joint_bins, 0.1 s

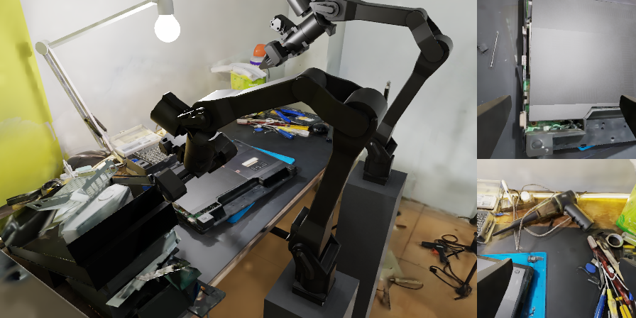R joints -1 71 73 -45 -1 0, 352 -232 270, 73 1 -68, 0 -100 -2, 86. L joints 3 79 54 -40 19 9, 314 188 114, 41 -31 -86, -24 -94 22, 86. Camera -144 737 594, 45 -73 -51, -85 -53 0

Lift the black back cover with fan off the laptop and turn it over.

128 128 128 128 128 128 255 126 130 126 133 127 126 255
